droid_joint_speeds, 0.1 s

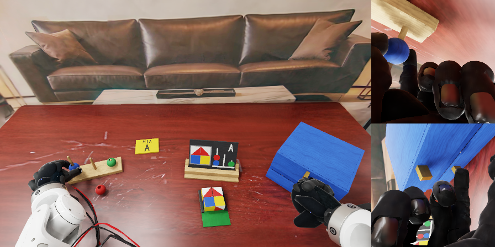R joints -72 -13 31 -114 -101 1 18, 409 -356 101, 19 -68 -71, -91 -39 13, 25, tips -53 -138 167, -25 -167 161, -30 -151 102, -14 -149 95, -3 -130 70. L joints 84 -91 -104 -73 67 24 12, 557 369 41, 77 -28 -57, 34 94 0, 27, tips -25 136 201, -10 164 190, -1 133 118, 2 131 100, 14 126 83. Camera 165 -9 616, 73 1 -68, 1 -100 0

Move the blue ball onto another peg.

[0.00, 0.00, 0.00, 0.00, 0.00, 0.00, 0.00, 0.71, 0.000, 0.000, 0.000, 0.000, 0.000, 0.000, 0.000, 0.000, 0.000, 0.000, 0.000, 0.000, 0.000, 0.000, 0.000, -0.03, 0.00, -0.01, 0.12, -0.02, -0.05, 0.08, 0.89, 0.000, 0.000, 0.000, 0.000, 0.000, 0.000, 0.000, 0.000, 0.000, 0.000, 0.000, 0.000, 0.000, 0.000, 0.000]
